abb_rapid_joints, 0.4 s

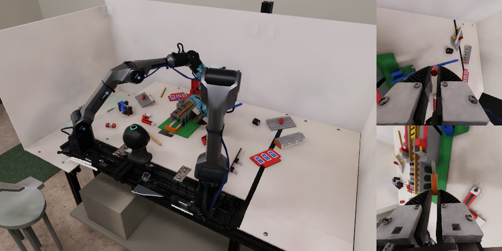R joints 13 91 -48 55 39 -28, 301 -74 215, 23 60 -76, 12 -80 -59, 13. L joints -34 138 -132 -29 58 -11, 456 -131 250, 21 -62 -75, -27 -78 57, 13. Camera -543 -509 840, 71 40 -57, 49 -87 0
T_ROB_R: MoveAbsJ [13.4,91.1,-47.7,55.3,39.3,-27.8], vmax, fine, tool0;
T_ROB_R: g_MoveTo 12.7;
T_ROB_L: MoveAbsJ [-34.3,138.5,-131.8,-29.4,57.6,-11.5], vmax, fine, tool0;
T_ROB_L: g_MoveTo 12.5;

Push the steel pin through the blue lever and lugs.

T_ROB_R: MoveAbsJ [9.3,99.9,-51.5,69.8,40.8,-36.3], vmax, fine, tool0;
T_ROB_R: g_MoveTo 0.0;
T_ROB_L: MoveAbsJ [-33.5,137.3,-130.3,-30.0,55.9,-10.0], vmax, fine, tool0;
T_ROB_L: g_MoveTo 0.0;
